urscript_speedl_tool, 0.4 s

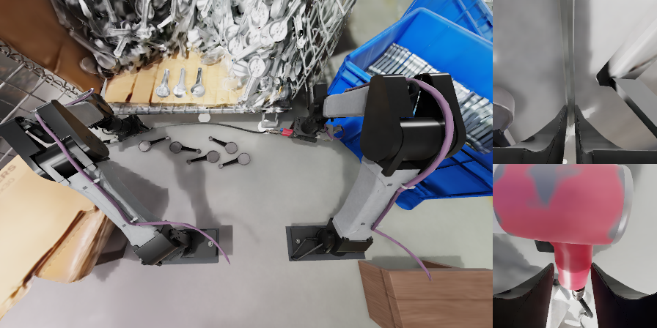R 192 615 354, -1 98 20, -21 20 -96, 39. L -478 623 379, -10 95 29, -40 -30 87, 8. Camera 641, -2 95 32, 100 2 0

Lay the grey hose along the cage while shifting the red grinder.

speedl(in_tool([-0.002, 0.011, 0.004, -0.01, -0.01, -0.32]), a=5) # right
rq_move(255) # right
speedl(in_tool([0.002, 0.000, 0.000, 0.00, 0.00, 0.00]), a=5) # left
rq_move(255) # left
